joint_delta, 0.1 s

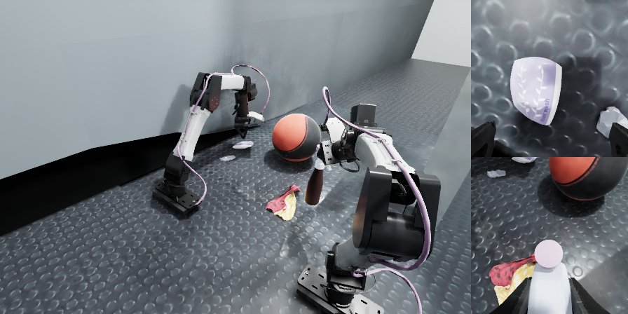R joints 25 62 54 -34 -23 -19, 261 -114 253, 46 64 -61, 82 -58 1, 24. L joints 6 130 117 -74 6 67, 453 345 105, 5 -9 -99, -87 -49 0, 82. Camera -457 -352 691, 65 54 -54, 64 -77 0

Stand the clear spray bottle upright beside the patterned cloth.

R499501479526499500476 L502516501523489528501
